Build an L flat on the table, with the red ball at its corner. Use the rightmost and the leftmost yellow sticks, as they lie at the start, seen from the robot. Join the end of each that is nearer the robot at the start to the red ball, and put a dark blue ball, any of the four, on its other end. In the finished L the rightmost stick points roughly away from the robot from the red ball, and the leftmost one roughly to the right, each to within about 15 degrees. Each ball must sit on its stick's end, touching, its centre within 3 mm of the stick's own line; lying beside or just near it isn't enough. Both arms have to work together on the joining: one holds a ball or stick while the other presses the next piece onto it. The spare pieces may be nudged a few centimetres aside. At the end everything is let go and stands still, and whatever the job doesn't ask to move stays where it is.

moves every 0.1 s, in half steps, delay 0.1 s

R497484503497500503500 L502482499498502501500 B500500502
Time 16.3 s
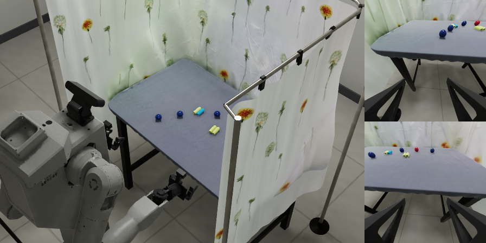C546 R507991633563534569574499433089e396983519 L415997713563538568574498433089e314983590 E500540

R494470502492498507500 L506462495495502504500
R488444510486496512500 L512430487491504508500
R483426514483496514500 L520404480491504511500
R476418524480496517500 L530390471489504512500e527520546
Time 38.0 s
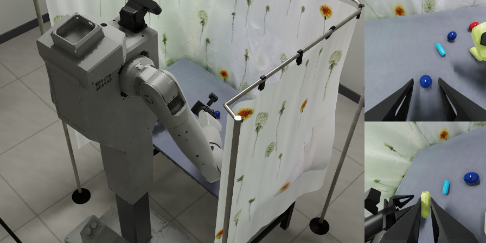C546 R517968737480547586575564482019e522910586 L495984746563568538552499414053e363914693 E500557

R507518478 L500496503
R504518486 L500496503
R502514493
R502508496
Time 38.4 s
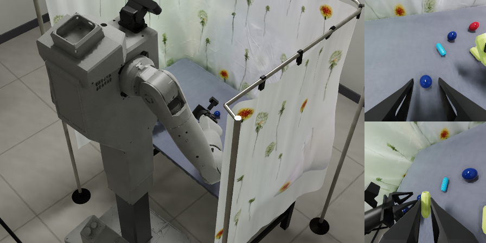C546 R518971733480545587574565484019e522910584 L495984747563567538552499414053e363914693 E500557

R502510499
R500510500
R498508501
R498502501
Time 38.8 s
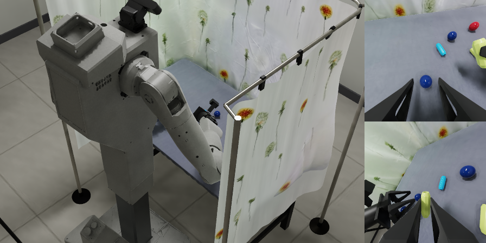C546 R518974733480546587574565483019e521910584 L495984747563567538552499414053e363914693 E500557

R500498500
R500498500
hold
hold
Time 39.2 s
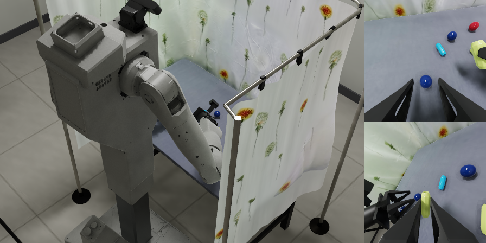C546 R518975733480545587574565484019e521910584 L495984747563567538552499414053e363914693 E500557

R500496503
R500496503
R500496503
R500494500
R500496500
R500496500
hold
R500496500
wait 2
L501504502
L503510503
L505520503
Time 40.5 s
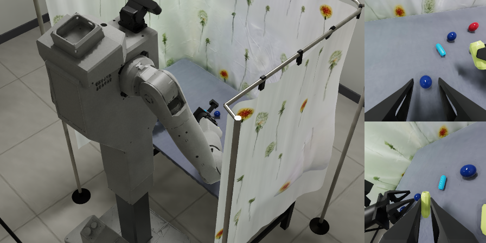C546 R518975733480545587574565484019e521910585 L495984747564567538552499414053e363914693 E500557

L506524500
L506522498
L506514495
L506512498
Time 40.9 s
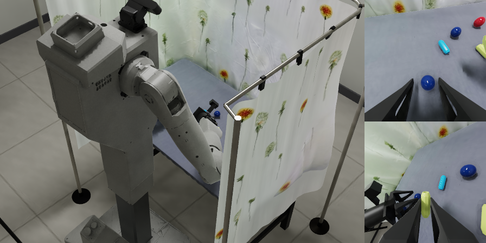C546 R518975733480545587574565484019e521910585 L495988748563567538552500414053e364914693 E500557

L506512498
L505512496
L505510496498500501465
L505508496498500501465
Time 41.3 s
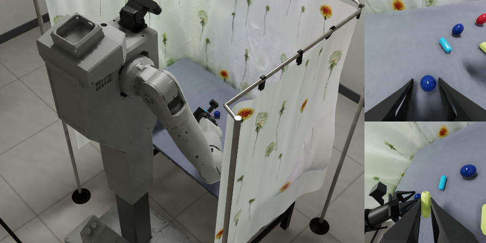C546 R518975733480545587574565484019e521910585 L495991748563567538552500414047e366915693 E500557

L503502497499500498478
L505500496499500498486
L502500496500500500486
L500500497500500500486
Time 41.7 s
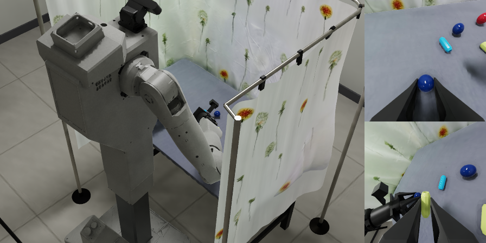C546 R518975733480545587574565484019e521910585 L496992748564567538552499414033e366915693 E500557

L499500496
L500500497
hold
hold
L499500496
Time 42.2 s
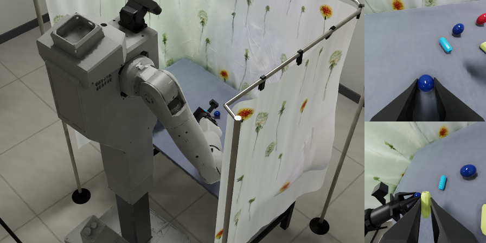C546 R518975733480545587574565484019e521910585 L496992748564567538552499414033e366915693 E500557

hold
hold
L502496499
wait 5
L500484500
L500472500
L500456503493500498490
L502442506489500494490
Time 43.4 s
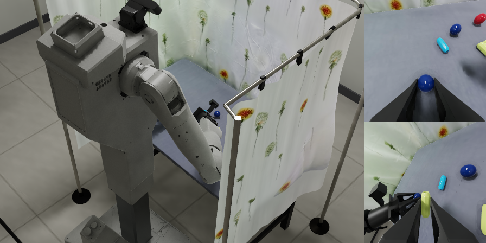C546 R518975733480545587574565484019e521910585 L497990746564568536551498414033e366915693 E500557

R496498501 L503446516482500489490
R493500501 L506454516477502486490
R474512504 L512462516473502484490
R457520508 L514464517470502484490
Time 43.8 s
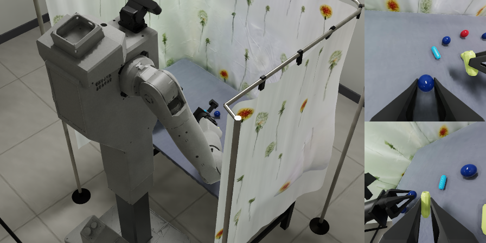C546 R517975733480545587574565484019e520910585 L498982746570567524549480415033e364914694 E500557

R446526515 L521466519469502482490
R448528519 L525466523472502482490
R474516522 L525472526470502484490
R496502522 L527474525469502482490
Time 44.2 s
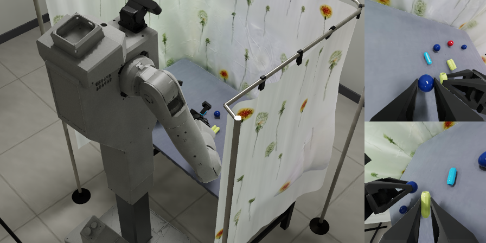C546 R508981735479545587574565485019e516913588 L502977747578562507542455421033e366914697 E500557

R510492521 L531474524469502482490e539504511
R520486520 L532476522469502482490e542504509
R515488514 L534478518467500483490
R507492508 L534478518467502483490
